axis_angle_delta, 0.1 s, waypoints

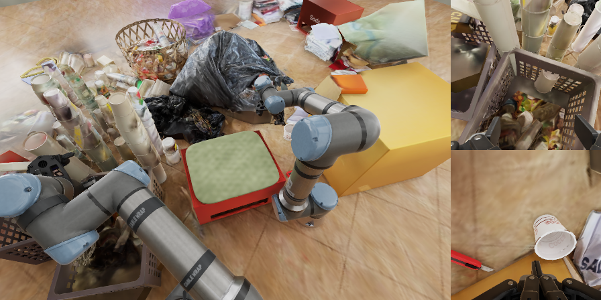R 428 -428 168, -27 -42 -87, 67 -73 15, 0. L 369 495 411, 47 -1 -88, 1 -100 1, 88. Camera -97 249 1016, 51 -29 -81, -51 -86 -1

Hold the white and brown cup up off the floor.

right position: 0.2 -0.1 -0.5; rotation: -0.27 -0.62 -0.74 5.8; gripper: 3.6
